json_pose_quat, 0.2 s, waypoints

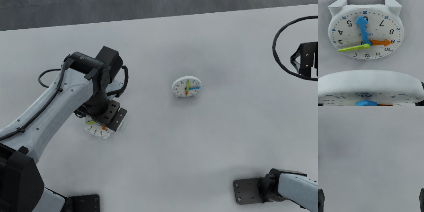R 277 -345 302, 47 0 -88, 1 -100 0, 98. L 239 171 88, -18 11 -98, -50 -87 -1, 93. Camera 55 20 802, 28 -3 -96, -10 -100 0
{"right": {"position": [0.277, -0.345, 0.302], "rotation": [0.001, 0.970, 0.005, 0.243], "gripper": 0.098}, "left": {"position": [0.239, 0.171, 0.088], "rotation": [0.031, -0.960, 0.258, 0.102], "gripper": 0.093}}

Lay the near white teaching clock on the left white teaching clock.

{"right": {"position": [0.277, -0.345, 0.303]}, "left": {"position": [0.240, 0.171, 0.082], "rotation": [0.033, -0.959, 0.258, 0.109], "gripper": 0.082}}
